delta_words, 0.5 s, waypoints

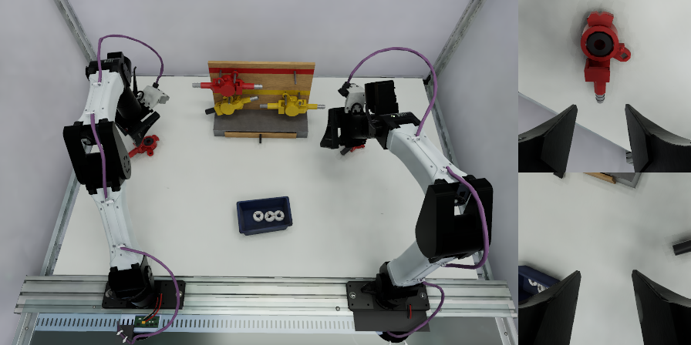R 197 792 552, -48 71 51, 87 33 36, 55. L -370 849 608, 4 100 8, 74 2 -67, 54. Camera 938, 0 87 50, 100 0 0

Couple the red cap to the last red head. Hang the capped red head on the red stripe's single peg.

R right 29 down 26 away 17 tipnear 19 cw 21 tipright 1 close 1 L left 13 down 5 near 11 tipnear 4 cw 2 tipleft 2 open 1
